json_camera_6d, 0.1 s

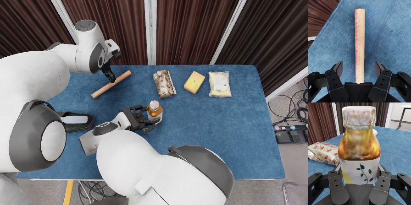R -3 52 843, 78 -33 53, 55 76 -33, 58. L -228 -132 920, 1 39 92, 62 72 -31, 62. Camera 883, -1 -39 -92
{"right": {"position": [-0.003, 0.052, 0.843], "rotation": [0.295, -0.555, -0.778, 0.553, 0.763, -0.334], "gripper": 0.058}, "left": {"position": [-0.228, -0.132, 0.920], "rotation": [0.785, -0.573, 0.236, 0.620, 0.720, -0.312], "gripper": 0.062}}

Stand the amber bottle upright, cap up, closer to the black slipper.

{"right": {"position": [-0.004, 0.052, 0.842], "rotation": [0.300, -0.558, -0.774, 0.557, 0.761, -0.333], "gripper": 0.018}, "left": {"position": [-0.228, -0.132, 0.920], "rotation": [0.785, -0.573, 0.237, 0.620, 0.720, -0.311], "gripper": 0.062}}
